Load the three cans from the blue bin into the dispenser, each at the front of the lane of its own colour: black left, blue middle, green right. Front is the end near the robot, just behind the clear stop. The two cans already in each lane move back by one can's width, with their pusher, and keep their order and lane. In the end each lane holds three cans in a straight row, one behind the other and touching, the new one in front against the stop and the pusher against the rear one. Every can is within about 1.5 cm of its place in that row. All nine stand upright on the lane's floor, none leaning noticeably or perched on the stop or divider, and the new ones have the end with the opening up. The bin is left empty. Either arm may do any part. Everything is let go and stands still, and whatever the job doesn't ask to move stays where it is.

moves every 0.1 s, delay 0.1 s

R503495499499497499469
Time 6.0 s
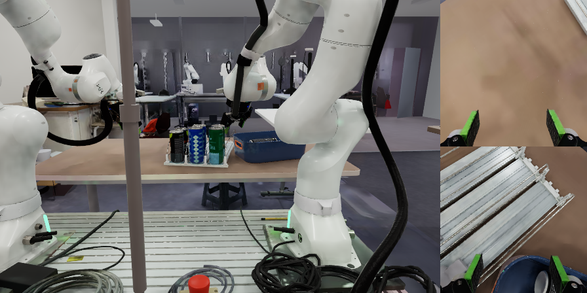C514 R510555544480585548577483562085e562444422 L404555542518586548584512447084e356446419

R506490499498494497469
R518483498492486492473
R527481497488479488483
R538487496485472489492
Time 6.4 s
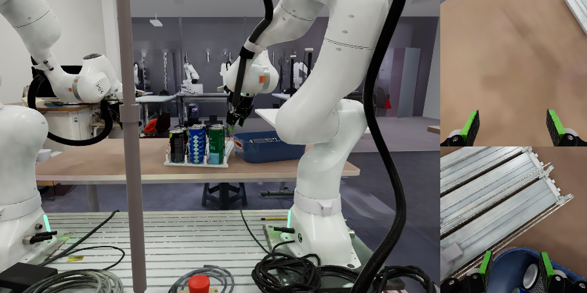C514 R516551543481590539565481574058e566444420 L404555542518586548584512447084e356446419

R526496496489479495500
R531503494486475496500
R534502491489468500500
R533497493491476505500
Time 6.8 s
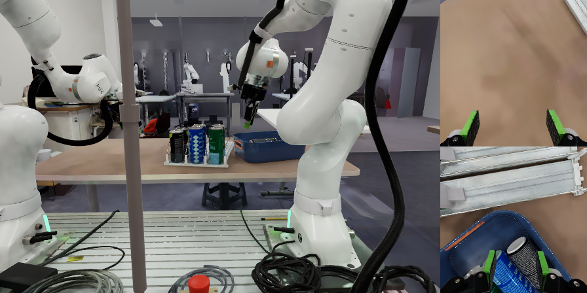C514 R530549540480597514529492595054e571445422 L404555542518586548584512447084e356446419

R531498491495476509500
R517502488496479506500
R525500493497479510500
R528500491500474512500
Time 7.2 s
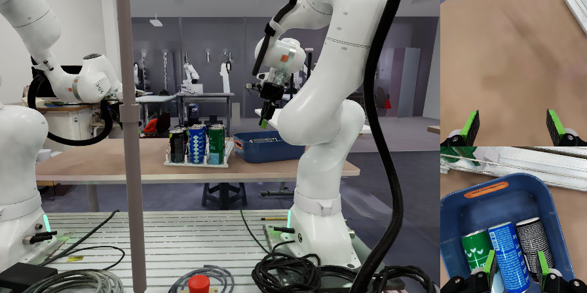C514 R542549536469595498495501600054e574445425 L404555542518586548584512447084e356446419

R523505492499480510500
R514505498499488505500
R499504500499494501500
R499502501
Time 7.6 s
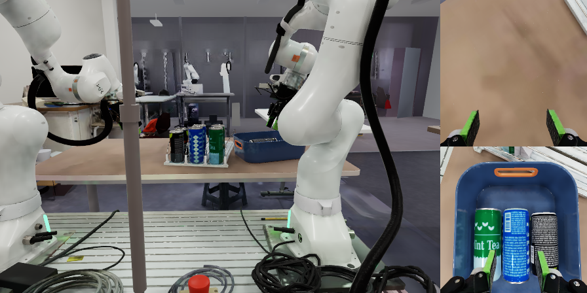C514 R550551533460591488470500596054e575445429 L404555542518586548584512447084e356446419

hold
hold
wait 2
R501514500
R502529499
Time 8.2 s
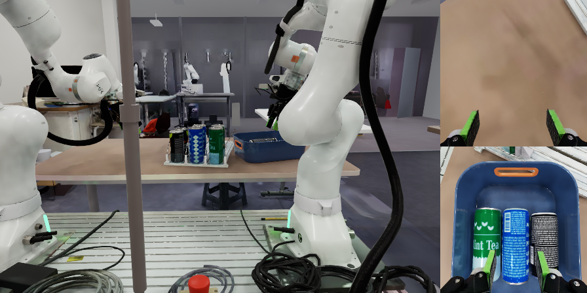C514 R550551533460591487470500595054e574445431 L404555542518586548584512447084e356446419

R503536501
R500528502
R499517502
R500516501
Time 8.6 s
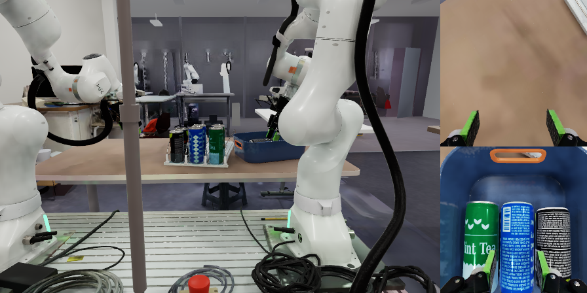C514 R551563533460591487470500595054e571445436 L404555542518586548584512447084e356446419

R501516501
R500515502
R500512501
R500511501
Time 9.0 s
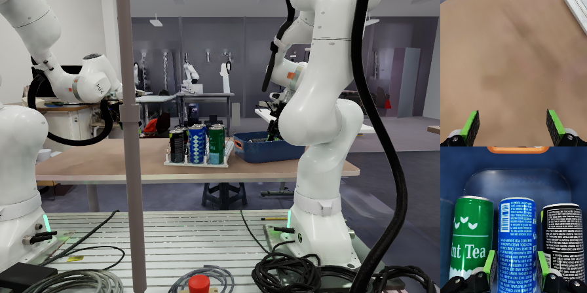C514 R551569533460591487470500595054e569446440 L404555542518586548584512447084e356446419

R500507501
R501506500
R501503500500500500460
R501503500500500500460
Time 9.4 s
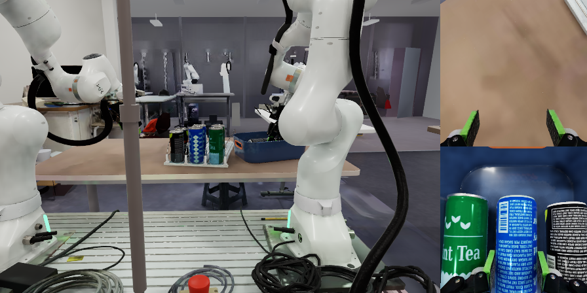C514 R551571533460591487470500595053e568446441 L404555542518586548584512447084e356446419

R501502500500500500460
R500502500500500500460
R500502500500500500460
R500502500
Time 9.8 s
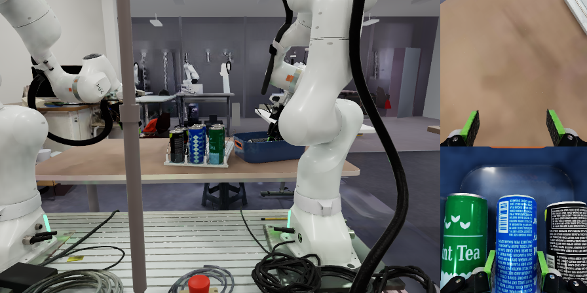C514 R551571533460591487470500595053e568446441 L404555542518586548584512447084e356446419

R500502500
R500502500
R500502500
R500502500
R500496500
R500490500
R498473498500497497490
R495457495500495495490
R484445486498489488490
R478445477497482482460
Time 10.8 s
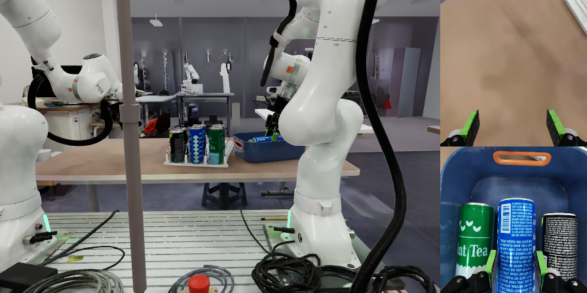C514 R549559532466593485463502593047e571445434 L404555542518586548584512447084e356446419

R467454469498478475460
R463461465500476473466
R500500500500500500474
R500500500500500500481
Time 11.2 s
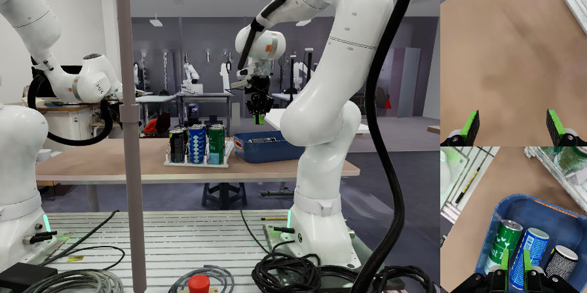C514 R534543520499597477441518579015e573445425 L404555542518586548584512447084e356446419

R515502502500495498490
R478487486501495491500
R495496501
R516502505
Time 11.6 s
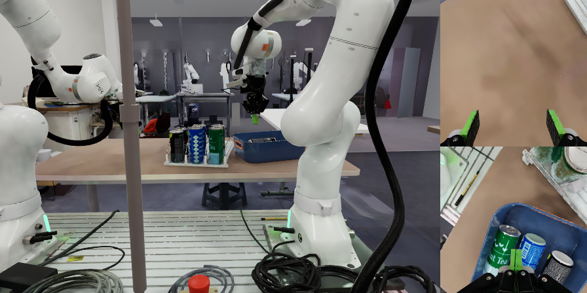C514 R535543519500597477440518578000e573445425 L404555542518586548584512447084e356446419

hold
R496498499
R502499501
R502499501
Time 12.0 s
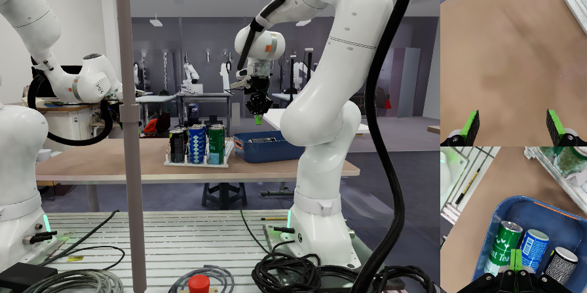C514 R536543520500597477440518578000e573445426 L404555542518586548584512447084e356446419

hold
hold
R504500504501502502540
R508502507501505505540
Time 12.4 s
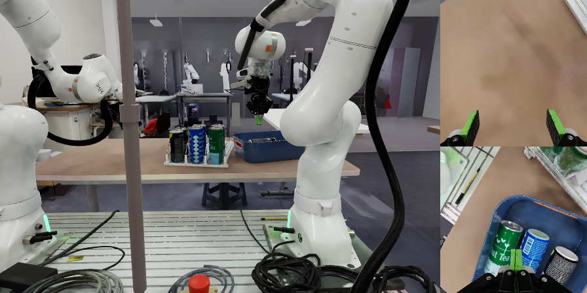C514 R536543520499597477440518578002e573445426 L404555542518586548584512447084e356446419

R518506515500511512540
R524510521500515518540
R528512525501517519533
R525513523502517517523
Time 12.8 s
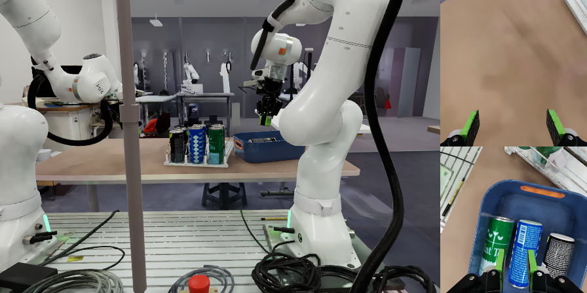C514 R544546527477595480453507588035e575445427 L404555542518586548584512447084e356446419

R514511515502511511515
R508511508501505506506
R499506503
R499502502
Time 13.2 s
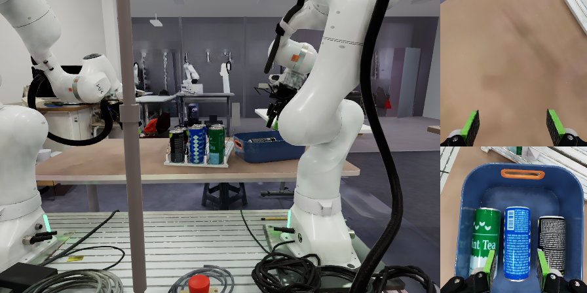C514 R550551532461591486466500594054e575445429 L404555542518586548584512447084e356446419

hold
hold
hold
hold
